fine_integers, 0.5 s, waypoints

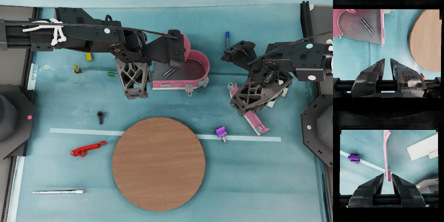R 42 -225 83, -21 -14 -97, 55 -83 0, 18. L 98 67 129, 2 -25 -97, -100 -5 -1, 12. Camera -184 37 815, 27 -3 -96, 2 -100 4
4187,-22473,8349,29168,8769,-3741,1768,9774,6670,12854,21419,-20403,2866,1156

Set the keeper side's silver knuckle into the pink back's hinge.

3553,-22577,6237,29141,8774,-3856,1660,9774,6670,12854,21411,-20395,2886,1075
